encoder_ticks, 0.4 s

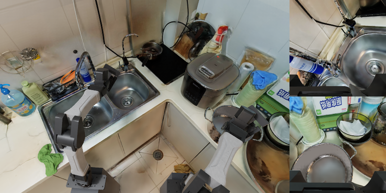R joints -36 71 63 -31 21 18, 248 -499 204, 38 -71 -59, -89 -45 -3, 50. L joints -8 108 87 -11 -14 27, 534 247 170, 84 12 -52, -19 -84 -50, 53. Camera -100 -49 952, 57 3 -82, 6 -100 0
1638,2851,2760,1691,2282,2256,50,1956,3281,3042,1919,1890,2360,53

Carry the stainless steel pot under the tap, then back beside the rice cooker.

1575,2940,2756,1730,2356,2345,50,1956,3377,3104,1951,1873,2472,52
